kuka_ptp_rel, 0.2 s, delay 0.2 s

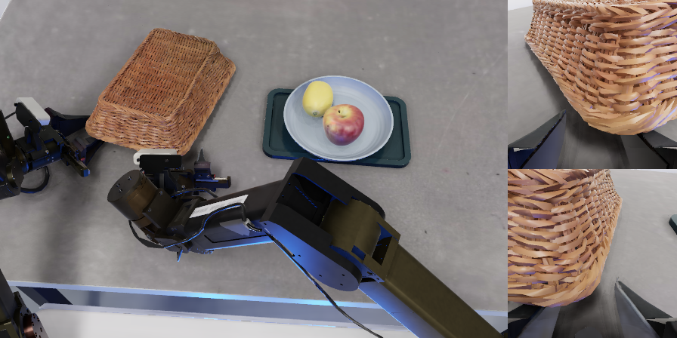R joints 67 146 97 11 63 32, 368 144 17, 95 -5 -31, -3 -100 6, 43. L joints 23 121 42 44 60 35, 416 317 20, 70 -64 -31, -68 -73 -3, 43. Camera -109 2 720, 54 3 -84, 5 -100 0

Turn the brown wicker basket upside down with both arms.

R: PTP_REL {A1 2.34, A2 -2.01, A3 -2.16, A4 -2.39, A5 -1.00, A6 2.48}
R: GRIP(43.8)
L: PTP_REL {A1 2.70, A2 -3.90, A3 -3.21, A4 -6.03, A5 0.41, A6 5.63}
L: GRIP(43.7)
